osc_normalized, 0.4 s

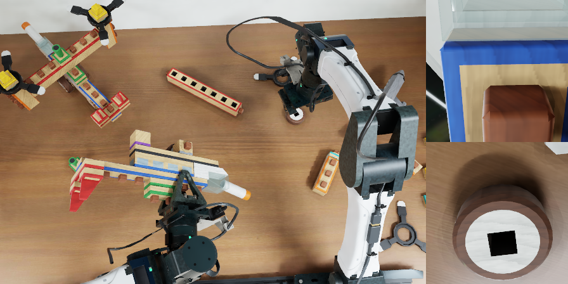R 441 -215 69, 1 0 -100, 32 -95 0, 76. L 222 91 197, 99 3 -13, -13 54 -83, 32. Camera 30 27 893, 36 -1 -93, -5 -100 -1

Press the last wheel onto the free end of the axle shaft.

[-0.017, 0.001, -0.067, 0.005, 0.028, 0.094, -0.59, 0.002, -0.007, 0.007, -0.006, 0.002, -0.005, 1.00]
